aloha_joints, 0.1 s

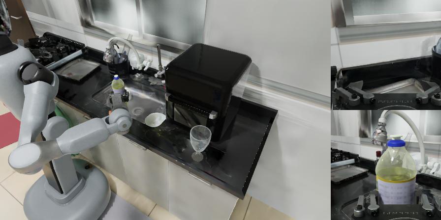R joints -126 53 92 114 55 -5 -70, 282 -369 314, 71 69 -17, 70 -72 0, 54. L joints 110 -62 -77 -135 -42 34 24, 418 342 294, 93 -26 -27, -27 -96 -2, 102. Camera -348 -1084 989, 62 41 -67, 54 -84 -1
[1.914, -1.074, -1.339, -2.352, -0.725, 0.588, 0.427, 1.00, -2.207, 0.921, 1.610, 1.997, 0.952, -0.089, -1.218, 0.53]

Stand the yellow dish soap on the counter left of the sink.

[1.914, -1.074, -1.339, -2.352, -0.725, 0.588, 0.427, 1.00, -2.200, 0.894, 1.558, 2.042, 0.947, -0.085, -1.214, 0.13]
